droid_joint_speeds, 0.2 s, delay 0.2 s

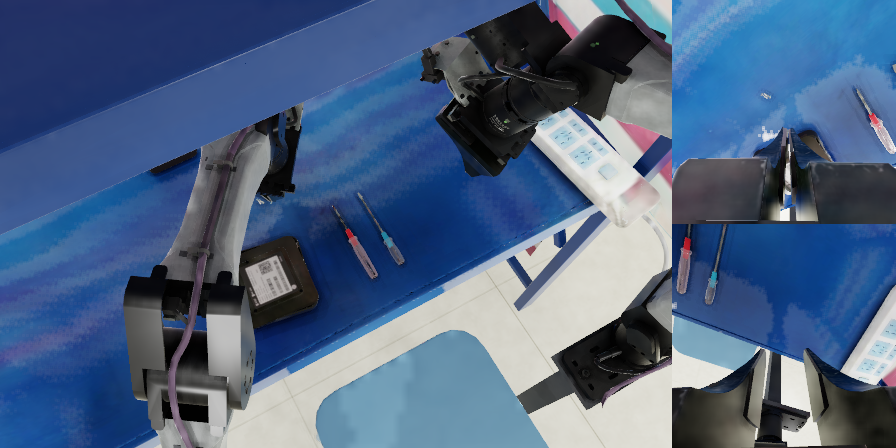R joints 17 83 71 -54 -4 -7, 292 -215 147, 37 18 -91, 42 -91 -1, 39. L joints -34 133 120 -58 1 5, 413 33 67, 25 -20 -95, -62 -78 -1, 2. Camera 14 144 841, 37 -20 -91, -47 -88 0

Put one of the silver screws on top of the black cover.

[0.00, 0.00, 0.00, 0.00, 0.00, 0.00, 0.54, 0.00, -0.32, -0.53, -0.06, -0.04, -0.28, 1.00]
